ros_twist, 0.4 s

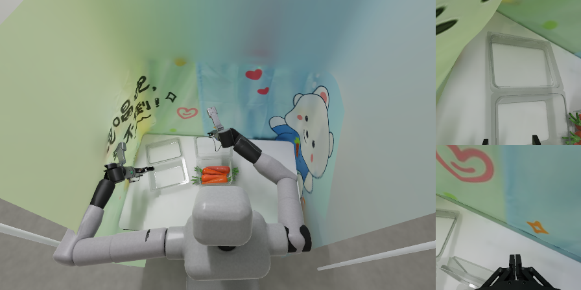R 598 36 202, 61 22 -76, 34 -94 -1, 0. L 396 399 132, 39 -26 -88, 22 -91 36, 68. Camera -103 30 1259, 50 -1 -86, -3 -100 0

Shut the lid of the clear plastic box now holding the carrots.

right_twist: {linear: {x: -0.109, y: -0.002, z: 0.026}, angular: {x: 0.04, y: -0.13, z: 0.05}}
right_gripper: {position: 0.000}
left_twist: {linear: {x: 0.000, y: 0.000, z: 0.000}, angular: {x: 0.00, y: 0.00, z: 0.00}}
left_gripper: {position: 0.069}
